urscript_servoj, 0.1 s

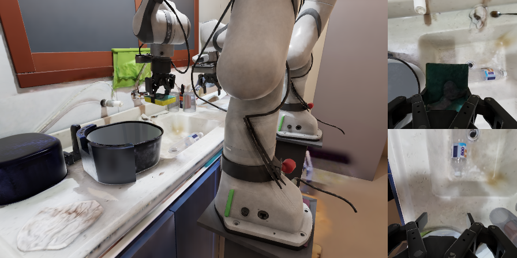R joints -4 -15 11 -157 -10 141 -76, 386 -293 151, 1 -16 -99, 100 -1 1, 81. L joints 7 -4 -37 -141 0 146 -22, 449 62 183, 15 -3 -99, -14 -99 1, 70. Camera -123 747 384, 48 -80 -35, -86 -51 -1
servoj([-0.0763, -0.2660, 0.1852, -2.7352, -0.1789, 2.4559, -1.3342]) # right
rq_move(22) # right
servoj([0.1273, -0.0751, -0.6403, -2.4571, 0.0006, 2.5409, -0.3873]) # left
rq_move(52) # left

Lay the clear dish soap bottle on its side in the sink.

servoj([-0.0852, -0.3195, 0.1324, -2.7592, -0.1529, 2.4215, -1.4310]) # right
rq_move(21) # right
servoj([0.1080, -0.0027, -0.6741, -2.3801, 0.0759, 2.4810, -0.4958]) # left
rq_move(169) # left
